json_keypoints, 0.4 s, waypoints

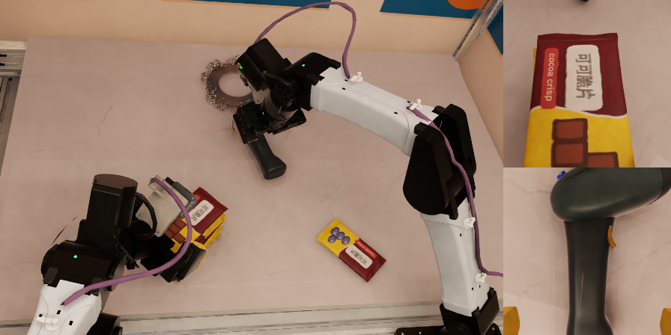R 424 -2 109, 43 1 -90, 32 -94 14, 71. L 182 178 131, 52 -61 -60, -74 -67 3, 93. Camera -239 205 887, 58 -18 -80, -10 -98 14
{"right": {"points": [372.7, -3.0, 217.9, 409.2, 40.7, 102.9, 438.4, -44.5, 115.8]}, "left": {"points": [119.7, 250.4, 203.2, 139.9, 140.0, 132.6, 224.0, 215.3, 129.2]}}

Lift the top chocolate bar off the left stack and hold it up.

{"right": {"points": [372.7, -3.0, 217.9, 409.2, 40.7, 102.9, 438.4, -44.6, 115.8]}, "left": {"points": [122.2, 248.5, 185.2, 150.4, 138.7, 116.4, 230.7, 218.1, 115.3]}}
